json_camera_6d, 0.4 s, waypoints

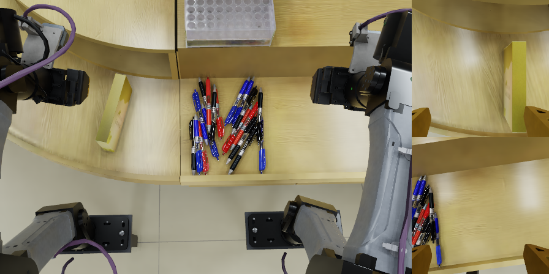R 254 -87 674, 3 -13 99, 99 11 -2, 74. L -278 -107 695, 6 -17 98, 98 18 -3, 73. Camera 837, 1 -30 -95
{"right": {"position": [0.254, -0.087, 0.674], "rotation": [0.104, -0.985, -0.137, 0.994, 0.107, -0.019], "gripper": 0.074}, "left": {"position": [-0.278, -0.107, 0.695], "rotation": [0.172, -0.969, -0.175, 0.983, 0.180, -0.027], "gripper": 0.073}}

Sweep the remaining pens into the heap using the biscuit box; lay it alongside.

{"right": {"position": [0.253, -0.087, 0.674], "rotation": [0.103, -0.985, -0.137, 0.994, 0.107, -0.018], "gripper": 0.075}, "left": {"position": [-0.310, -0.118, 0.685], "rotation": [0.223, -0.964, -0.142, 0.970, 0.234, -0.065], "gripper": 0.074}}
